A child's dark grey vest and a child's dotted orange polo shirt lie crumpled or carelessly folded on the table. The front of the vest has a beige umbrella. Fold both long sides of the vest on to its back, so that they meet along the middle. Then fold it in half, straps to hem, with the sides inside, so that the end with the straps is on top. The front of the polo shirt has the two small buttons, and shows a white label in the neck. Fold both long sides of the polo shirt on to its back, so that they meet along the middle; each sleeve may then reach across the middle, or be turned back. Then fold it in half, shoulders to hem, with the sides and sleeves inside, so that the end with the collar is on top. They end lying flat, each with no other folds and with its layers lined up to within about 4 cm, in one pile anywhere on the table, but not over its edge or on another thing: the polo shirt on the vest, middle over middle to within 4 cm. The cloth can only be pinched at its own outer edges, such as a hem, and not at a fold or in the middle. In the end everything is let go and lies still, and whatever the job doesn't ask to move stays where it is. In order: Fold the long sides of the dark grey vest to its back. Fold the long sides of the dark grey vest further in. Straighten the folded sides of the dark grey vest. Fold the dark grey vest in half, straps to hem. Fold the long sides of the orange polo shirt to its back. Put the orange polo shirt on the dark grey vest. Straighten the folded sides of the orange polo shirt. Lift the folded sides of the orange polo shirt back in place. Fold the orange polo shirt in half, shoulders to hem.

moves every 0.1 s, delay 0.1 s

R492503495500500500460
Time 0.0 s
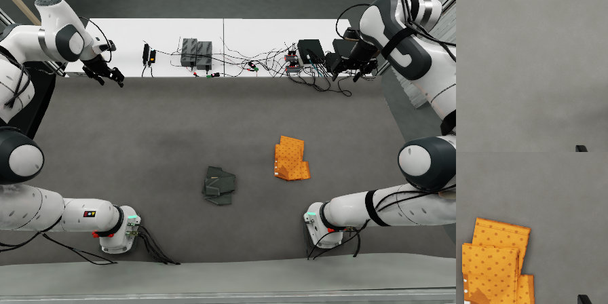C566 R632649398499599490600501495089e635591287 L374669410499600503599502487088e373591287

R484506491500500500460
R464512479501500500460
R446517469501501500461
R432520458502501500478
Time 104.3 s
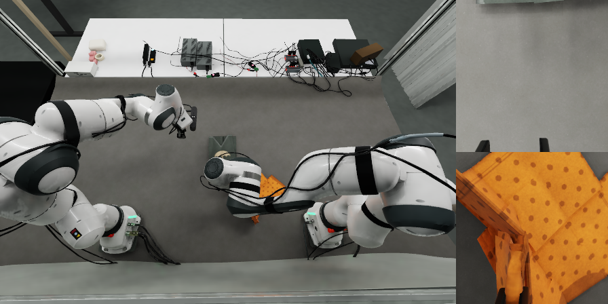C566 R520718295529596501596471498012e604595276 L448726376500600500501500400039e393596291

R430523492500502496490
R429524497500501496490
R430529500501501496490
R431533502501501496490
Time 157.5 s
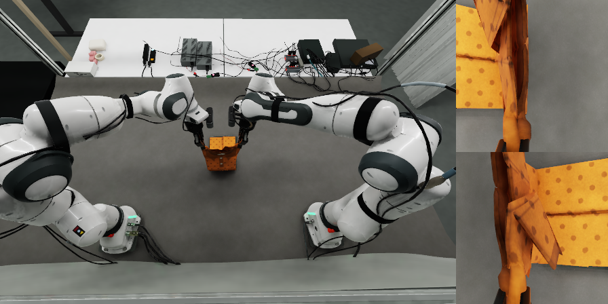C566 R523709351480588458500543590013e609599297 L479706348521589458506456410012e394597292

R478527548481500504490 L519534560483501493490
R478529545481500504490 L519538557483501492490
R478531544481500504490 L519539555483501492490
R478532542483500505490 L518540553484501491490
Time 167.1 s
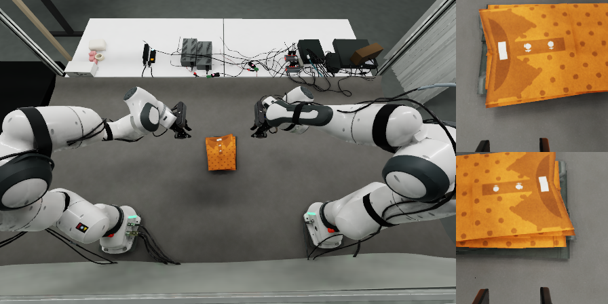C566 R542716373453588499499501600040e621593288 L459715371547588500502500400039e384591283

hold
hold
hold
hold
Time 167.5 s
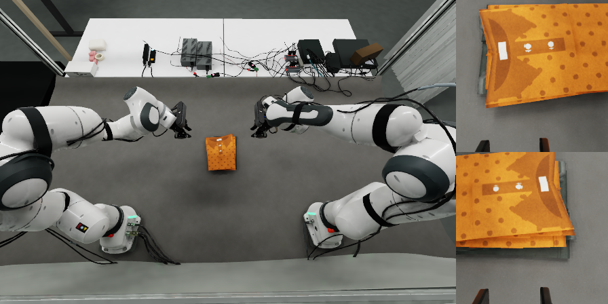C566 R542716373453588499499501600040e621593288 L459715371547588500502500400039e384591283

done
